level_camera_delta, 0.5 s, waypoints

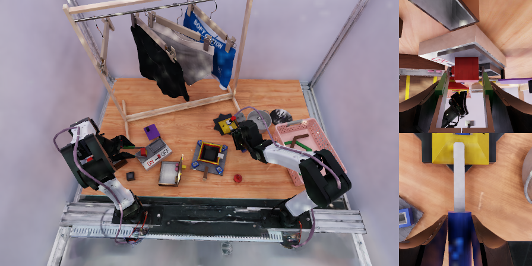R 179 905 502, -22 66 72, 92 -11 39, 26. L -312 879 428, 43 90 7, -17 1 99, 49. Camera 956, -1 86 51, 100 1 0

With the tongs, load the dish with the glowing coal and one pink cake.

R501503507498500498474 L499500501501500501499
